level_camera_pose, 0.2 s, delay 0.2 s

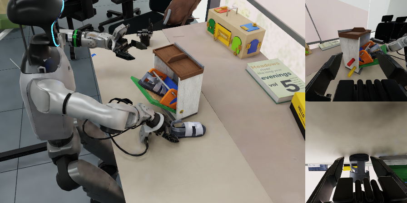R 81 756 677, 68 72 11, -17 1 99, 63. L -51 585 933, 85 -1 -53, -53 0 -85, 79. Camera 767, 0 67 75, 100 0 0
R520689419568572511483501599063 L487646483585499447447500415079

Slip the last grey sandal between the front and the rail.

R521689420569572512483500599064 L487646483585498447447500415080
